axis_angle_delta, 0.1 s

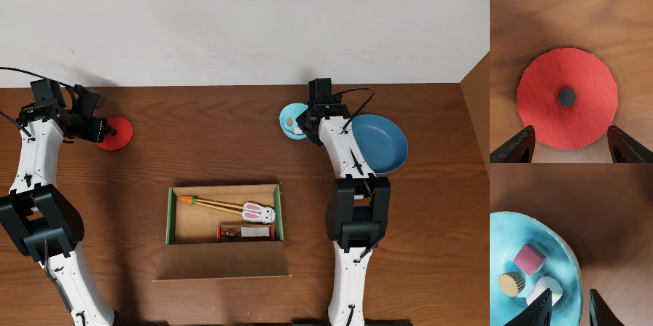R 562 -251 57, 40 -8 -91, -72 -64 -26, 24. L 558 365 90, 47 -16 -87, -32 -95 1, 49. Camera 78 -32 896, 41 -2 -91, -2 -100 1

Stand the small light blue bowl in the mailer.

right position: -0.4 -0.2 -1.1; rotation: -0.81 0.53 -0.24 2.0; gripper: 2.4
left position: 0.0 0.0 0.0; rotation: 0.16 0.98 -0.10 0.2; gripper: 5.0
